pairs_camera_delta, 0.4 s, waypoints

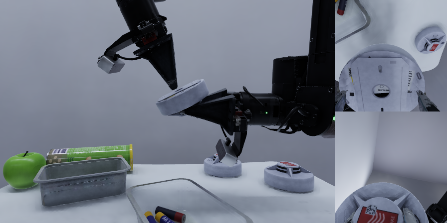R 39 -7 390, -99 -2 12, -12 24 -96, 44. L 8 -57 382, 42 89 17, 3 -20 98, 68. Camera 183, -2 -100 -4

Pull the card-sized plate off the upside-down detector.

R: position x=+0 y=-1 z=+0 rotation rx=+0.1 ry=+0.0 rz=+0.0 grip=-44 | L: position x=+10 y=+11 z=+2 rotation rx=-0.1 ry=+0.2 rz=-1.4 grip=+1
